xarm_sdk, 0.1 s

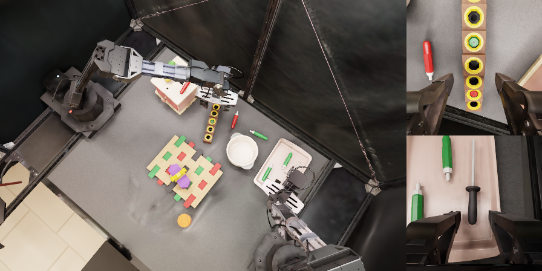R 216 -325 22, 56 -1 -83, 1 -100 2, 35. L 295 56 70, 1 0 -100, -40 92 0, 57. Camera -63 -174 1107, 22 18 -96, 61 -79 -1
right.set_servo_cartesian([216.4, -324.9, 21.9, 178.9, -33.8, 1.4])
right.set_gripper_position(477)
left.set_servo_cartesian([295.1, 55.6, 69.9, -179.8, 0.4, -156.7])
left.set_gripper_position(773)

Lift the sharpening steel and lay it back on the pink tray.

right.set_servo_cartesian([220.2, -321.9, 19.3, 179.5, -34.1, 0.8])
right.set_gripper_position(471)
left.set_servo_cartesian([295.1, 55.5, 70.0, -179.8, 0.4, -156.7])
left.set_gripper_position(791)
